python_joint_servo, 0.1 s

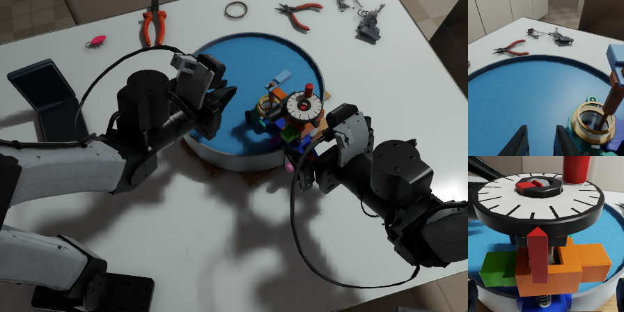R joints 43 90 16 60 -1 0, 279 -39 125, 71 67 -23, 69 -73 0, 97. L joints -24 81 25 38 10 4, 347 114 147, 79 -53 -31, -57 -82 -1, 19. Camera -88 -1 737, 46 12 -88, 13 -99 -7
right.servo_j([0.748, 1.563, 0.286, 1.050, -0.011, 0.000])
right.gripper.move(0.097)
left.servo_j([-0.422, 1.419, 0.428, 0.672, 0.169, 0.070])
left.gripper.move(0.019)

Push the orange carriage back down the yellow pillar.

right.servo_j([0.746, 1.590, 0.346, 1.043, -0.022, 0.001])
right.gripper.move(0.098)
